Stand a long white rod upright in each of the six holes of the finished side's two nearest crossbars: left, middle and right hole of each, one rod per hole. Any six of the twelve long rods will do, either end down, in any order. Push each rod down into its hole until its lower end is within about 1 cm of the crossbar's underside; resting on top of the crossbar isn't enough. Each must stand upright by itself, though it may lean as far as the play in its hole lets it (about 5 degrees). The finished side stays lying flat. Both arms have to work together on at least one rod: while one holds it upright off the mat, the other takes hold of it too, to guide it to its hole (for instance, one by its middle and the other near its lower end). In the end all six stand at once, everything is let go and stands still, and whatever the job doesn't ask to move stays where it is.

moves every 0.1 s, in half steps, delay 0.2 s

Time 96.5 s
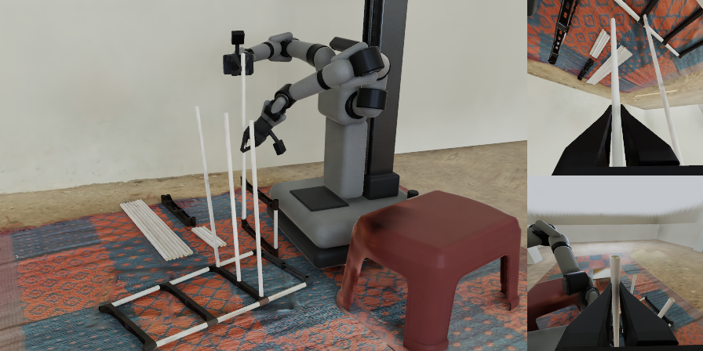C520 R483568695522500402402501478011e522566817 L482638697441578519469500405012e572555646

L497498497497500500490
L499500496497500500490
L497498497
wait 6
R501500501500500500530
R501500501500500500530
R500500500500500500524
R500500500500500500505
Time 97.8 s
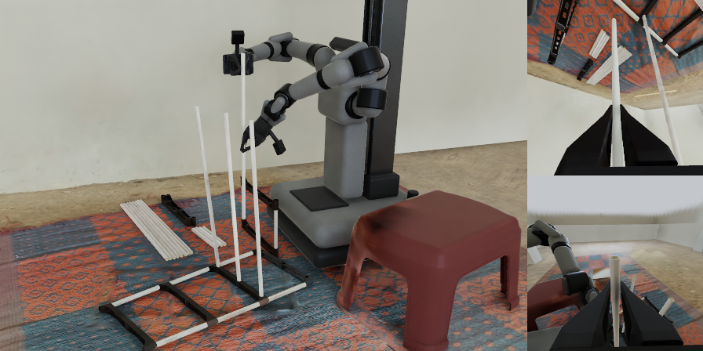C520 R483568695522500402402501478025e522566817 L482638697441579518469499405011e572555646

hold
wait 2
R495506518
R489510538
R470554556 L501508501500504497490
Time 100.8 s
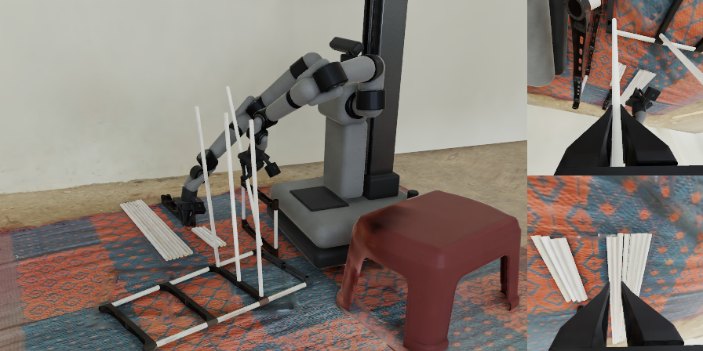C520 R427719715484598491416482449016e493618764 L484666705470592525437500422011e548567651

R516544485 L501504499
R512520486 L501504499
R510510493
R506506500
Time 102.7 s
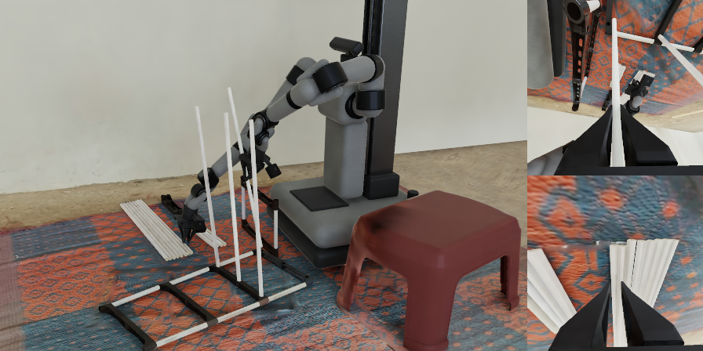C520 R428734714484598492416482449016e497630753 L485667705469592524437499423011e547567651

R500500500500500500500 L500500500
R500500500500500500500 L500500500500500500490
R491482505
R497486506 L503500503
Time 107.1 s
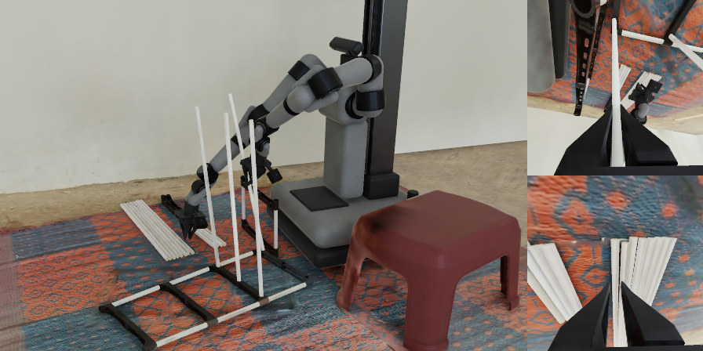C520 R428730714484598491417482448017e496622748 L486673710470592525437500422011e544572651

R501506510 L500504497
hold
R497498497
R497496497
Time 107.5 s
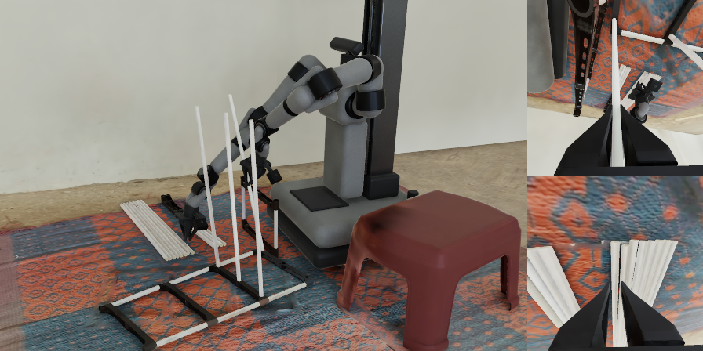C520 R428731714484598491417482447017e496624750 L486673710470592525437500423011e544572651

hold
hold
hold
R504512496494500508500 L499502499
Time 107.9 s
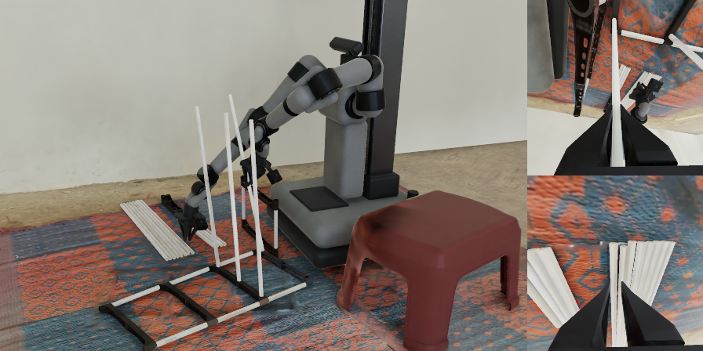C520 R428731714484598491417482447017e496624749 L486673710470592525437500422011e544572651

R512524492490500518500 L496502498
R510522493493500513500 L494502500
R508512485 L493504501
R496504487 L494506503
R496508501 L496508501
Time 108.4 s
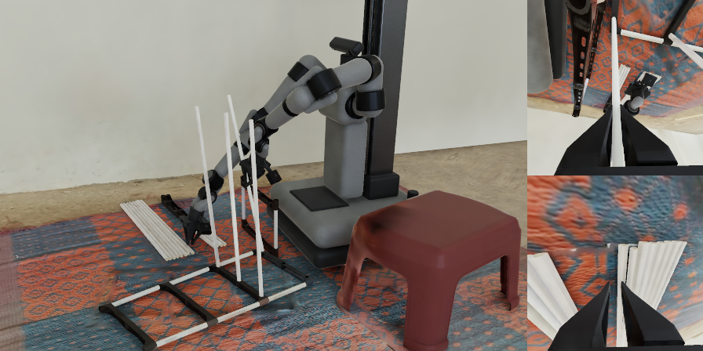C520 R430736714477596487418474449017e498625747 L485674710470592525437500422011e543572652

R501516513 L497508500
R505518509 L500506497
R506510503 L503504497
R507504504 L503504497
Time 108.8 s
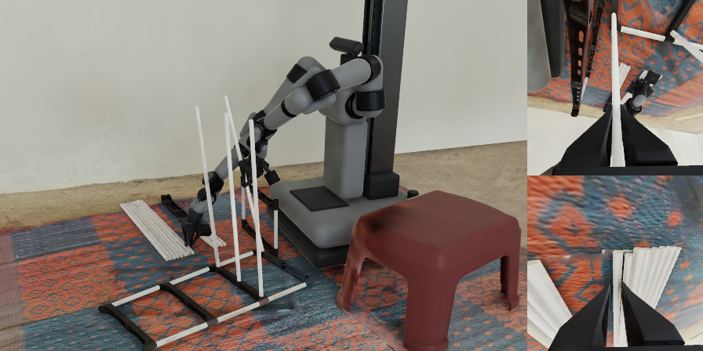C520 R429737713476596486419473448017e498628751 L484674711469592525437500422011e542573652

R507500507501500499500 L503504497
R507500510504500496500 L503504497
R507500507 L503504497
R510500502 L503504497
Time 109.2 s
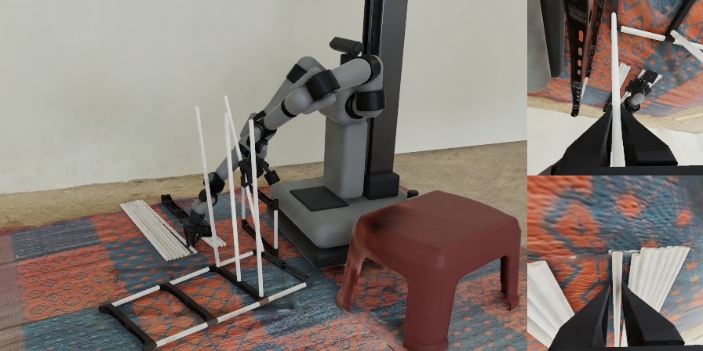C520 R430738714477597487418474448017e498628750 L484674711469592525437500422011e542573652

R510500502502500496500 L503504497
R508498500503498492500e498498504 L503504497
R508500500503498492500e498500507 L503504497
R504498496 L503504497
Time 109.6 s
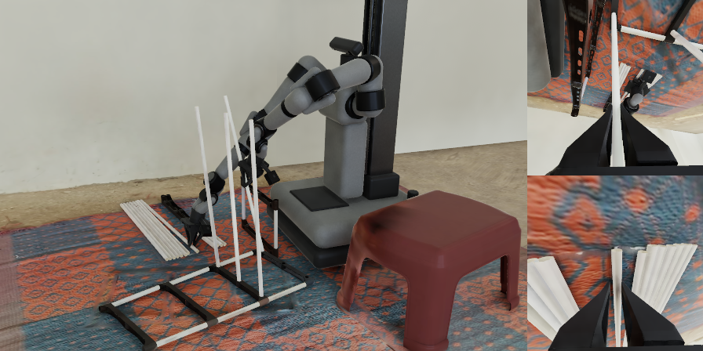C520 R432738716480597490418477448017e498626749 L484674711469592525437500422011e542573652

L503504497
L503504497
L503504497
L503504497
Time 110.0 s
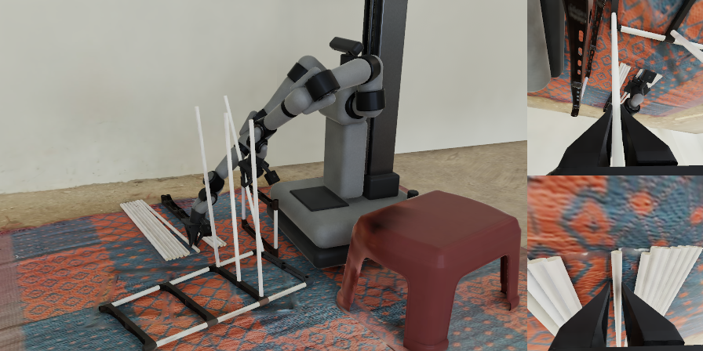C520 R433738716482598491417480448017e498626749 L484674711469592525437500422011e542573652

L504504496
L504504496
L503504497
L503504497
L503504497
L503504497
L504504496
L503504497
Re499512528 L504504496
Re500524555 L504504496
R497500506e502534567 L503504497
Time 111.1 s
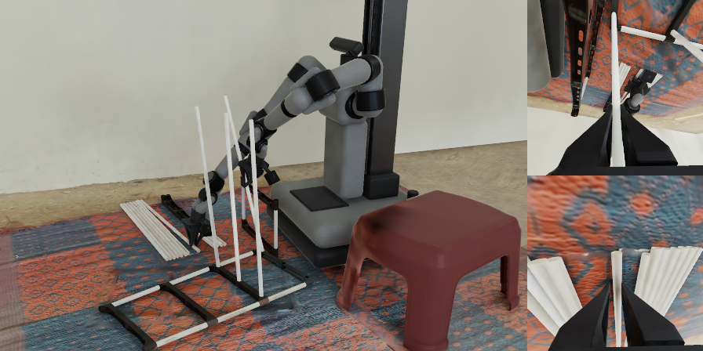C520 R433738715482598490418480447017e498627750 L484674711469592525437500422011e542573652

R498508521e507536554 L503504497
R499510523 L504504496
R501506513 L504504496
R497500503 L503504497
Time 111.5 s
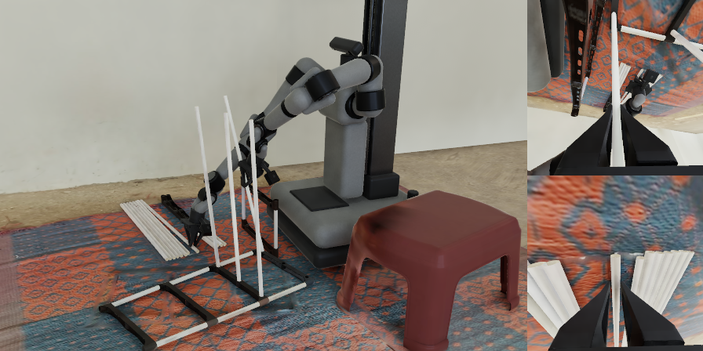C520 R433737714483598489418480447017e498631759 L484674711469592525437500422011e542573652

R497498503 L503504497
R497498506 L504504496
R497498503 L504504496
R498500504 L503504494
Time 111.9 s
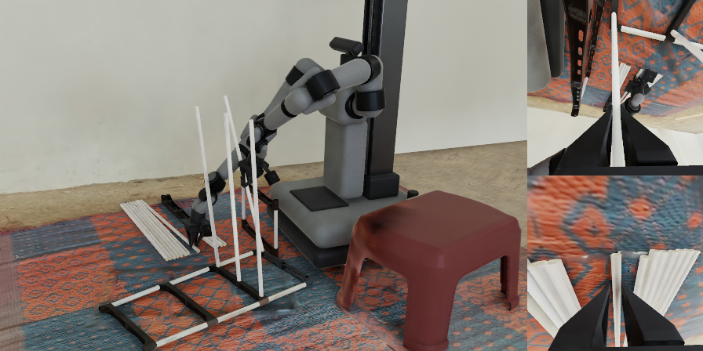C520 R433738715482598490418480447017e498632760 L484674711469592525437500422011e542573652

R498500504 L504504496
R498500504 L503504497
R498500504 L503504497
R498500504 L504504496
L504504496
L504504496
R497498500499498501500 L499502501
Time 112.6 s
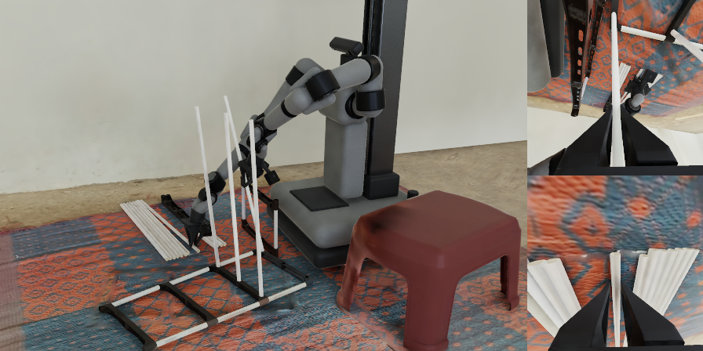C520 R433738715482598490418480447017e498632760 L484674711469592525437500422011e542573652

R496494498497492500500 L494498505
R497494500497494500483 L493498507
R496496501500498500483 L491498505
R496498501500500500489 L489500505
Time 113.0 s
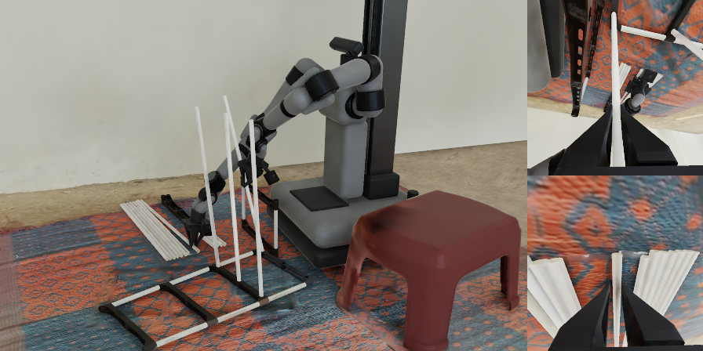C520 R433738715483598489419480445014e498632761 L483675711469592525436500423011e542574653

R499498499500500500489 L489502505
R501490501500500500489 L490504504
R504480502 L491504503
R504454510 L496504501
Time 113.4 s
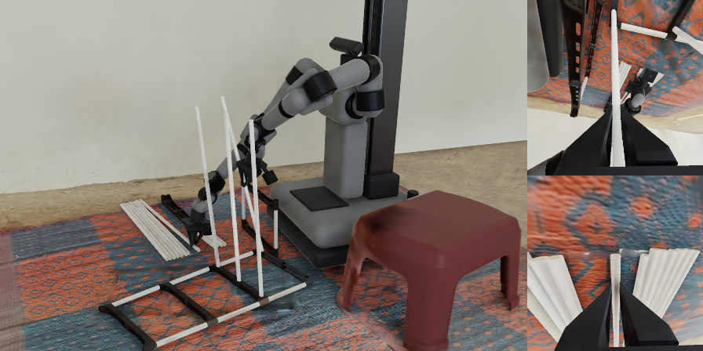C520 R433737715483598488419480445011e498632762 L482675712470592525436500423011e540574653

R501434518
R492414524497500500490
R484404526493502498490
R481398526490502495490
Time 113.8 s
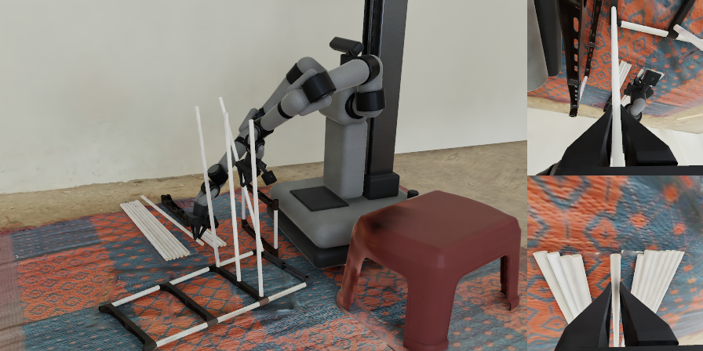C520 R437729715485598487419480445011e497627772 L481676713469592525436500423011e540575654

R482400525489500494490
R487428518492500494490
R490452510494500497490
R496478501
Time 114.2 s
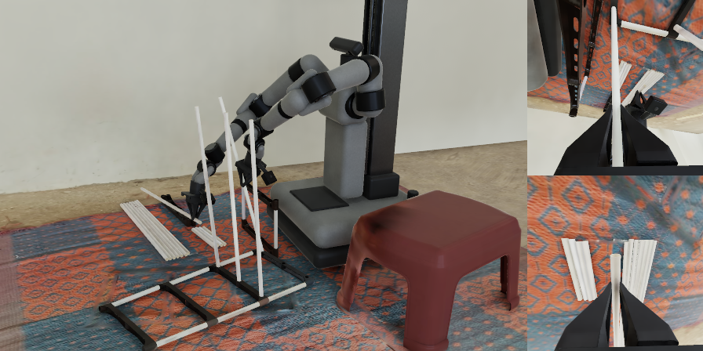C520 R434710719489597481418480447011e495617784 L481676713469592525436500423011e540575654

R499490496
R499496499
R499496499
R497496497
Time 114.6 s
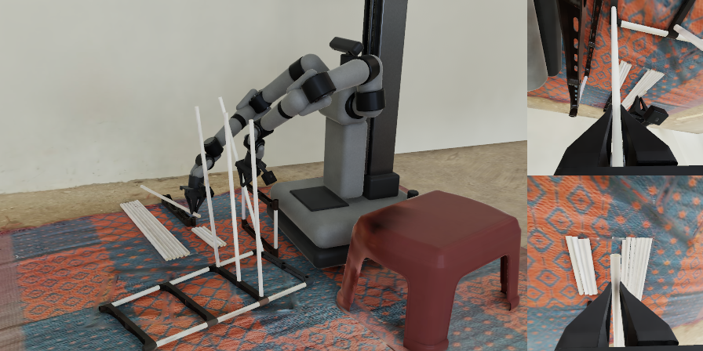C520 R434707720490597479417480447011e495614786 L481676713469592525436500423011e540575654

R499496496
R499496496
R499496496
R499496496
R499496496
R499496496
R497496497
R497496497
R499496499
hold
L497498500
R496498501 L496494501
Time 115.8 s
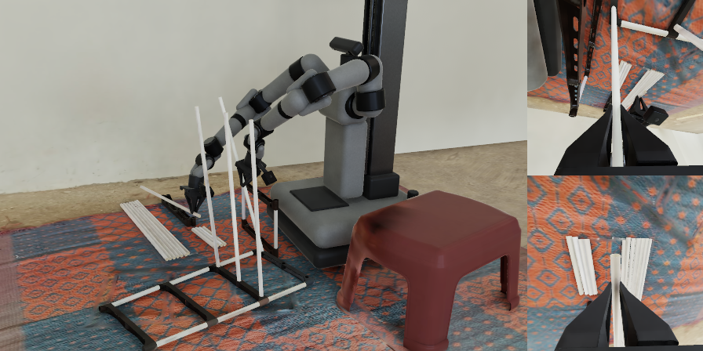C520 R434706720490597479418480447011e495614786 L481676713469592525436500423011e540575654

L491494503
L489494505
L490494507
L491494505
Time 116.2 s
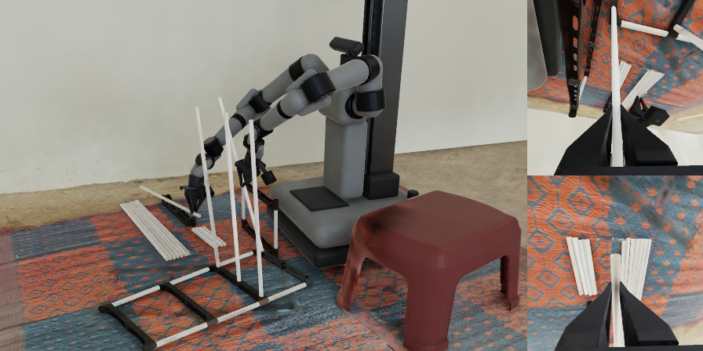C520 R434706720490597479418480447011e495614786 L481676713470592524437500423011e539575654

L493492504
L494492503
L494492503
L494492503
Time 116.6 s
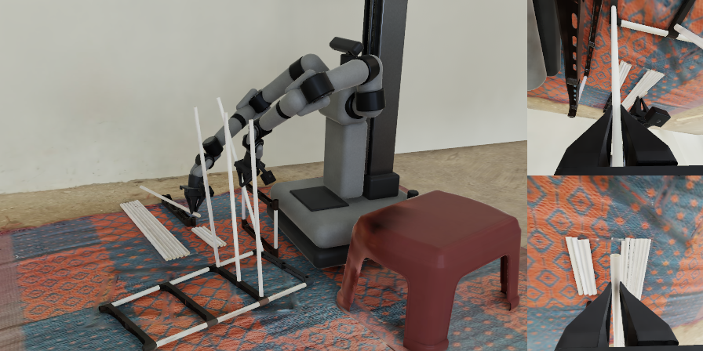C520 R434706720490597478418480447011e495614786 L480676713470592524437500423011e539575654

L494492503
L496492504
L496494504
L496494504
L496494501
L496494501
L497494503
L496494504
L497496503
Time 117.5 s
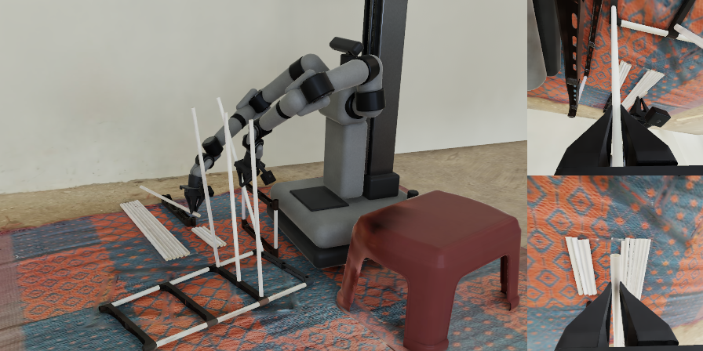C520 R434706720490597478418480447011e495614786 L480676713470592524437500423011e539575655

L496494501
L496494501
L496494504
L494496505
L491496505
L491496505
L491496505
L493496504
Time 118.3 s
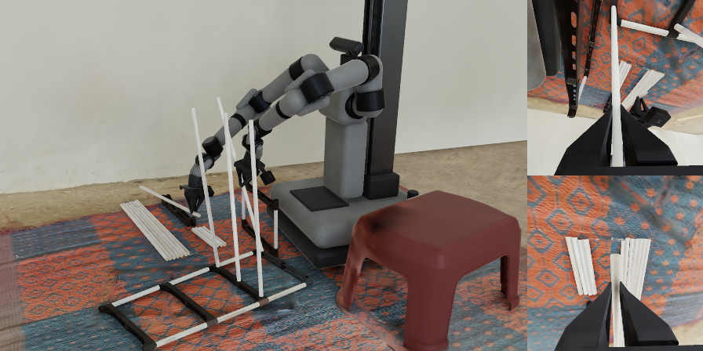C520 R434706720490597478418480447011e495614786 L480676714470592524437500423011e538576655

L493496504
L496496504
L496496504
L496494504
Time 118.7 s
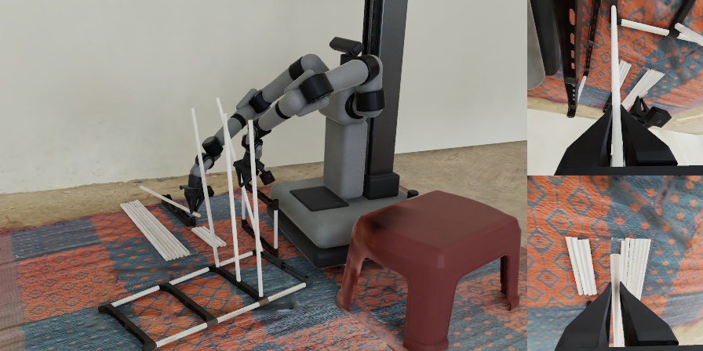C520 R434706720490597478418480447011e495614786 L480676714470592524437499423011e538576655

L496494504
L496494504
L496494504
L496494504
L497496503
L497498503
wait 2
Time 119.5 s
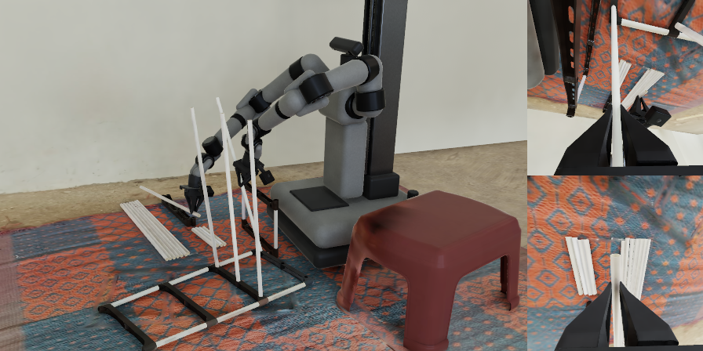C520 R434706720490597478418480447011e495614786 L479676714470592524437499423011e538576655

hold
hold
hold
hold
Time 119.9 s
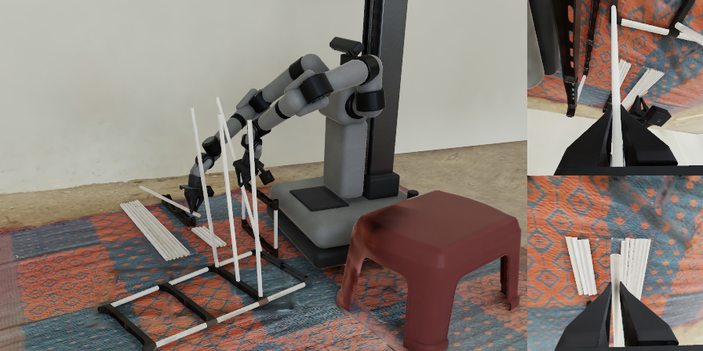C520 R434706720490597478418480447011e495614786 L479676714469592524437499423011e538576655

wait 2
L507498496503500503490
L514496489507500507490
L528494480510500510490
L535498470510498513490
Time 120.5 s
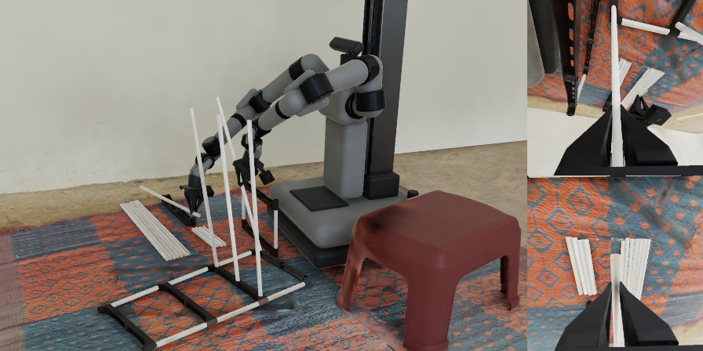C520 R434706720490597478418480447011e495614786 L479675714468591526437500422011e539576654

L541496467511498514490
L544498465514500515490
L545500463515500516490
L545502463515498516490
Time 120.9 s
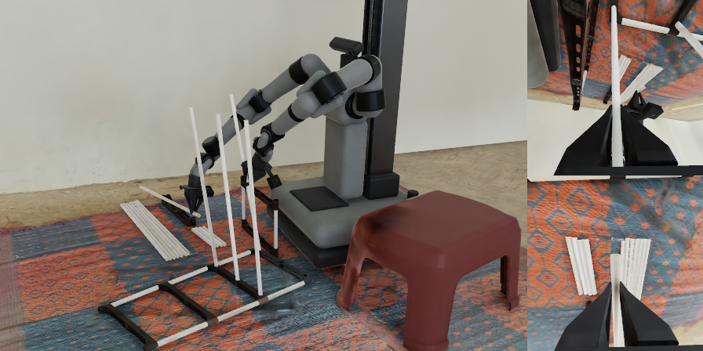C520 R434706720490597478418480447011e495614786 L485674710459585533437499422011e548574647

L543504467514498515490
L539504471512500513490
L532504478510500510490
L527504482507500507490
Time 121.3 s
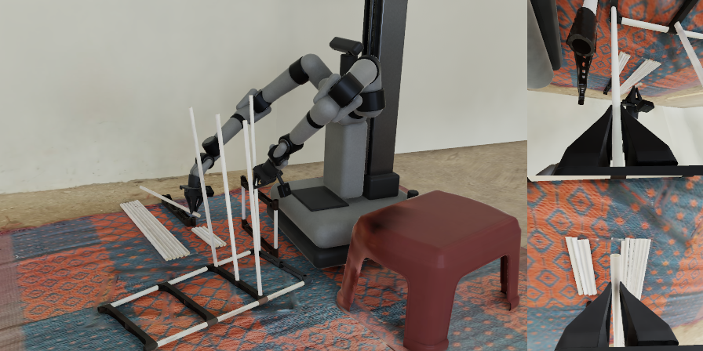C520 R434706720490597478418480447011e495614786 L492674704448575541437499422011e559574641

L517502492
L510502496
L507502502
L507502502
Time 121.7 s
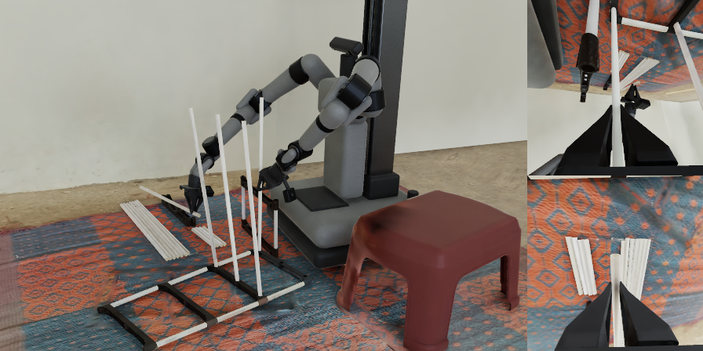C520 R434706720490597478418480447011e495614786 L496674701445571543438499422011e564575638

L507502502
L508502500
L510502502
L507502502
L507502502
L507502502
L507502502
L506502503
L504502502
L504502502
L504502502
L504502502
L504502502
L504502502
L504502502
hold
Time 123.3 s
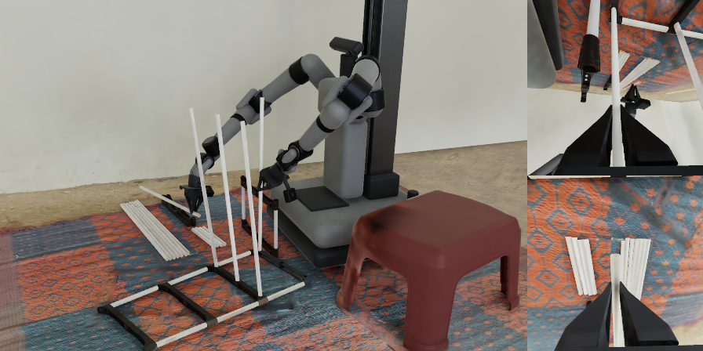C520 R434706720490597478418480447011e495614787 L496674701445571543437499422011e564575638

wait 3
R507482496496500498490 L497502497502500496490
R516464493493500496490 L495504494503500492490
R532416487485498492490 L490508493
R543378484478496488490 L489512491
R544362486475492488490 L493508496499498501538
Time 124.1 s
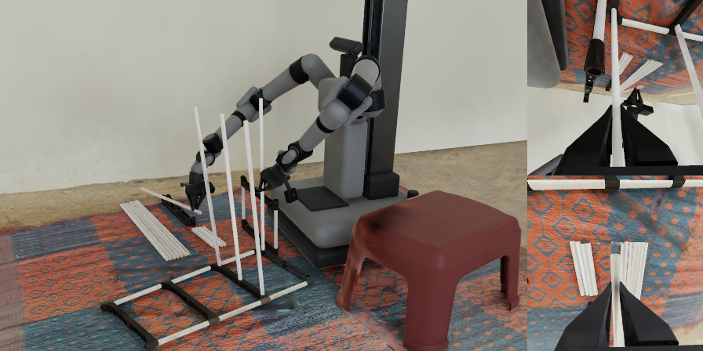C520 R436701718493596474417479448011e495611790 L497675701448572545436502423011e564575638

R539364488475492488490 L493502496499498501538
R542362483472492488490 L505496485499498501530
R542362480471490489490 L515488475499498501510
R540362479471490486490 L538464450497488500500e578468490
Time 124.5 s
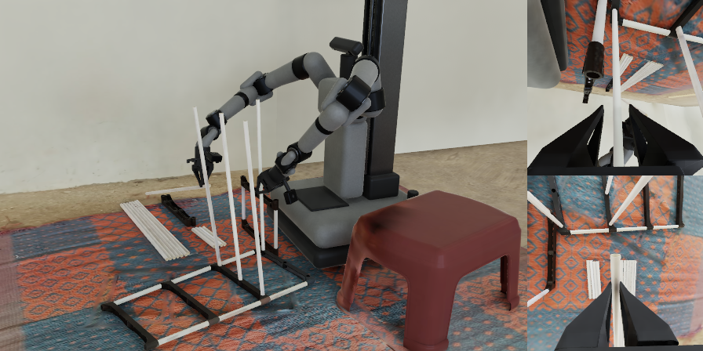C520 R446674713504590456418478448011e498599800 L497676701448572546437504423043e565575638

R539364477471492486490 L549438432494478500500e618450494
R539362471469494485490 L546420421493464498500
R541362470468494481490 L536412419492458497500
R538364467467498479490 L523398429492456500500
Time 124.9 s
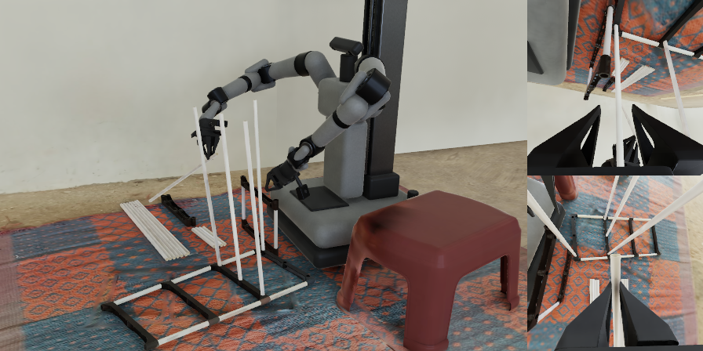C520 R454646708516577438418475448011e502589807 L507669693446574540444505417048e579570637

R538364464465500478490 L518396426492454500500
R542366460464504473490 L521396426492454500500
R542368457463508469490 L524398423490456498500
R547376451466510469490 L516424438491466503500
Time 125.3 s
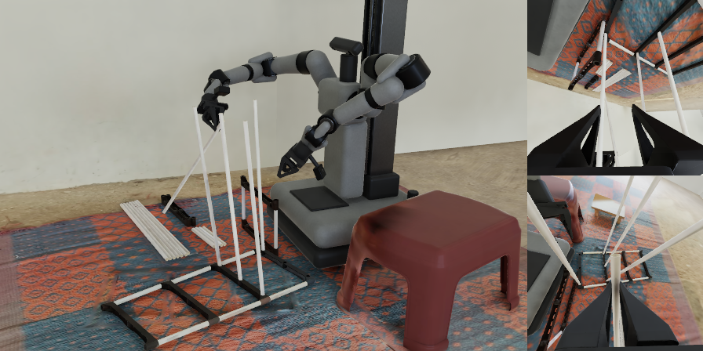C520 R462617700527555421415476454011e505584809 L515651681441578522470504405048e606562644

R553382448470510471490 L511452456494478503500
R568390441474510475490 L509482478497488500500
R580396436475510477490 L499488487497496503500
R595410432474506475490 L495492491
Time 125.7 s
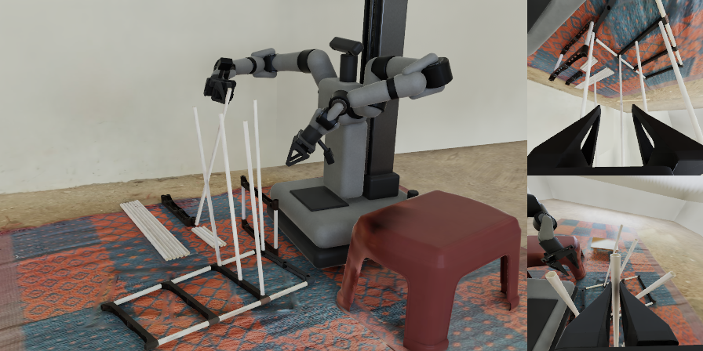C520 R471592690530528409407486465011e506580810 L520639671440580508489501401048e623563652

R605422431475504474490 L496494493
R607444438479502478490 L495494494
R604458447485500484490 L495492494
R573478464493500490490 L472494496
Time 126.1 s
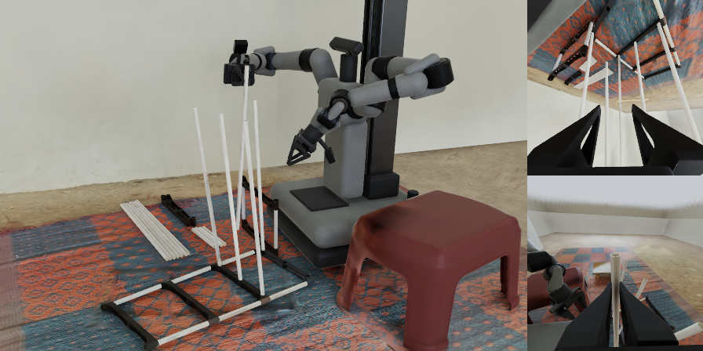C520 R489574677527506404404496472011e505578807 L520639671440579507490501401048e624564652

R550486477e498482483 L451494497
R523494489e504478493 L425496499
R510498496 L416502502
L435502504
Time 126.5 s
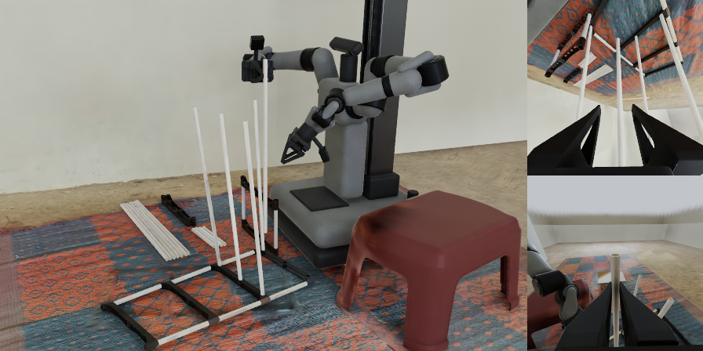C520 R502569670528500404404501472011e502578804 L514637671438578507489501401048e618561650

L459504503
L480500497497496500460e474486502
Re506492500 L486496491496496501460e487488507
Re506492500 L493492493496498501467
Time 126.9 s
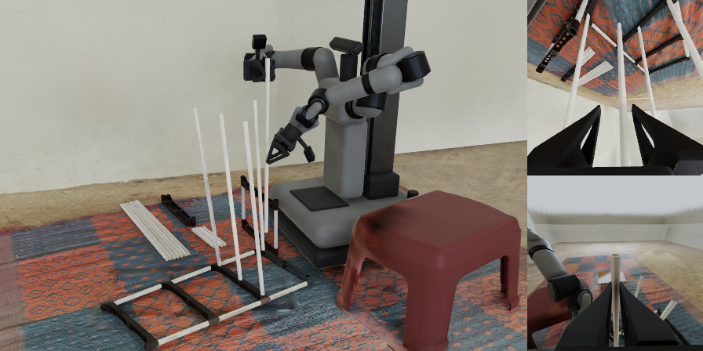C520 R503569670528500404404500472011e503576803 L503638673439579508489501401041e604558645

L492490497499500501488
L492492497499500501490
L492492497497500503490
L493492498499500501490
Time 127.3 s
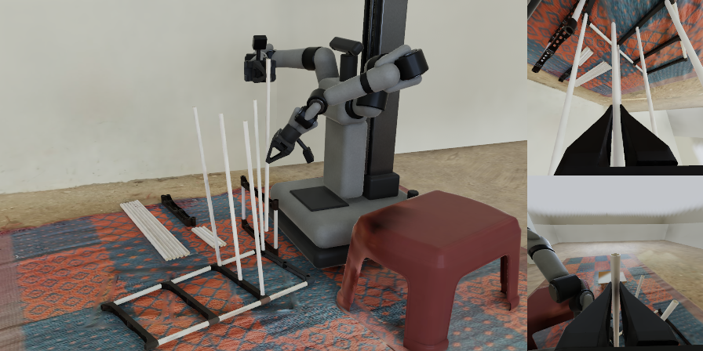C520 R503569670528500404404500472011e503575803 L503639672439579506490500400011e603557646

L494492497
L493492498
L493492498
L493492498
L493492498
L493492498
L493492498
L494492500
L496494498
L496496498
L497496500
L497496500
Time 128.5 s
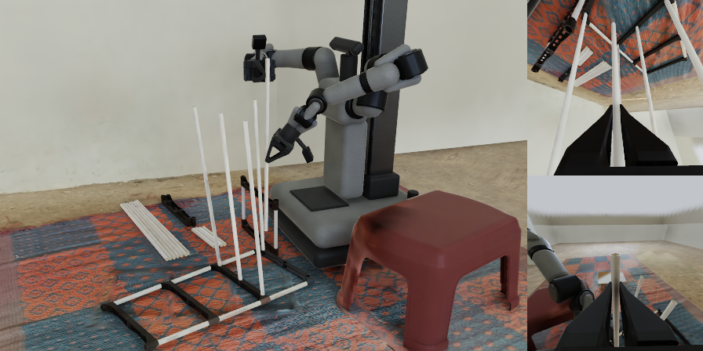C520 R503569670528499404404501472011e503575803 L502638672440579506490500400011e603557646

L497496500
L496496498
L497496497
L496496498
L496496498
L496496498
L497496500
R499500499500500500529 L497496500
R500500500500500500529 L497496497
R500500500500500500524 L497496497
R499500501500500500505
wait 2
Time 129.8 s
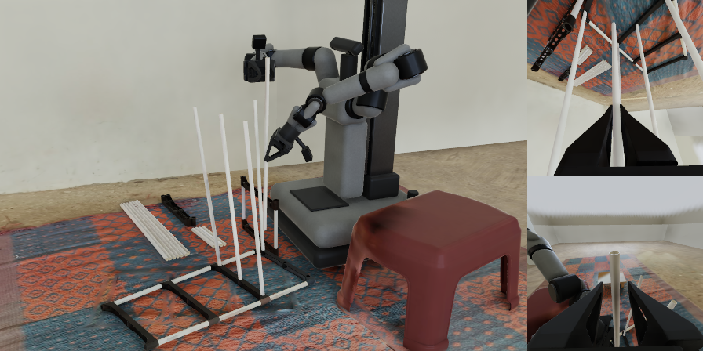C520 R503569670528499404404501472039e504575804 L502638672439579506490500401011e603556646

hold
R492500518
R485500536
R441512569 L506512500500498497490
R407522591 L513522502499496496490
R373554578506504503500 L522550506498494486490
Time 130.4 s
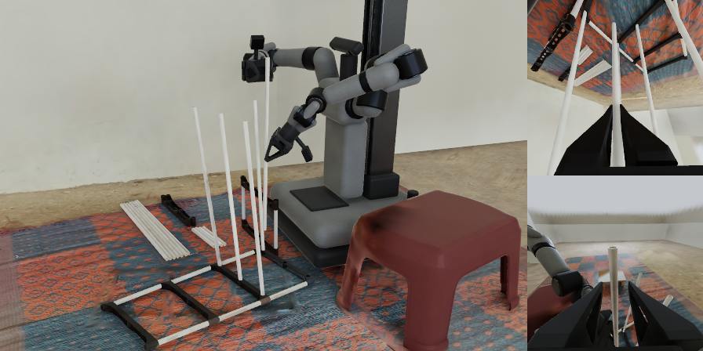C520 R501569675529500404404500471039e506575807 L502638672439579506490500401011e602557646

R361574557511506506500e500516506 L531574512499492476490
R377592539522504515500e483518488 L534586512499492470490
R390600529533502524500 L532588508499492470490
R402608524536502527500 L525572504499494476490
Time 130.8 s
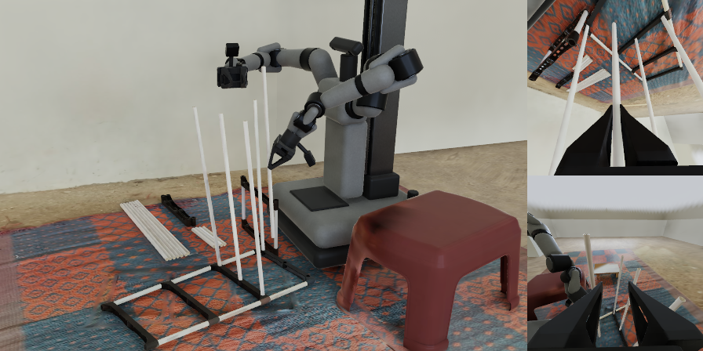C520 R477581689527507404404498472039e510576813 L505647673447585502494499400011e598557644

R406612523536502527500 L523556504499496482490
R417624523536502524500 L500542500499498490490
R423628523536502524500 L484538498
R434636523536502524500 L486532500
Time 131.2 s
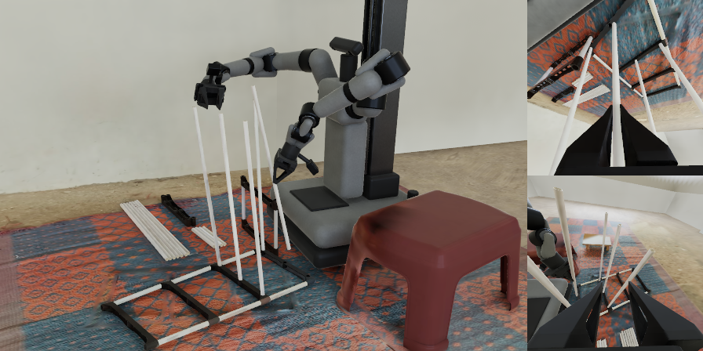C520 R456603695521536409405486472039e505580808 L509659674459591500498499400011e588559642

R436640525536502524500 L493526501
R444642525536502524478 L499520499
R448642524536502524478 L500516497
R456644520535502525489 L499512496
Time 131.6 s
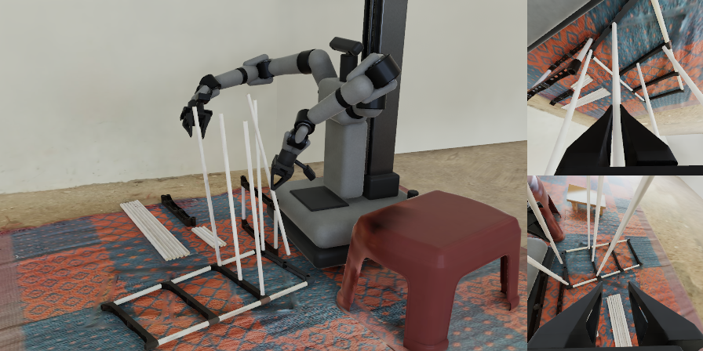C520 R442631702510563423408477469034e500586803 L507664675461592501498501400011e583561641

R457644521535502528500 L502508496
R465650519536502527500 L502506496
R468650519535502525500 L502504496
R476650512535502525500 L502504496
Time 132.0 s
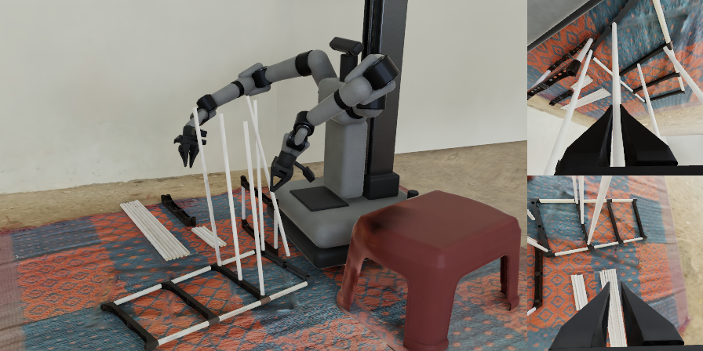C520 R432660708496581442413469462016e496594796 L507665675461592501498501400011e581562640

R478652509536502527500 L502504496
R487652501536502527500 L502504496
R493652496535502525500 L502504496
R503650486522500515500 L503504497
